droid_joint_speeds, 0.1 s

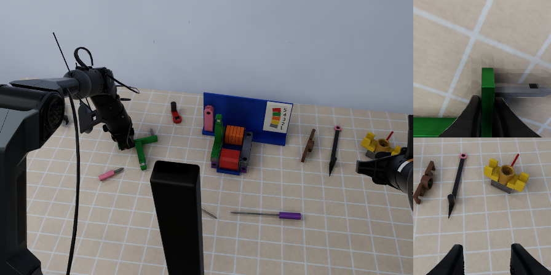R joints -3 58 -36 -6 26 4, 288 -316 214, 73 -8 -68, -4 -100 7, 35. L joints 0 125 -86 -12 49 -110, 435 246 17, 8 -15 -98, 91 42 1, 7. Camera -191 -49 766, 67 10 -74, 15 -99 0

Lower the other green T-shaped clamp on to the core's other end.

[0.33, -0.04, 0.06, -1.06, -0.49, -0.27, 0.65, -0.08, -0.77, 0.66, -0.32, 0.03, 0.10, 1.00]
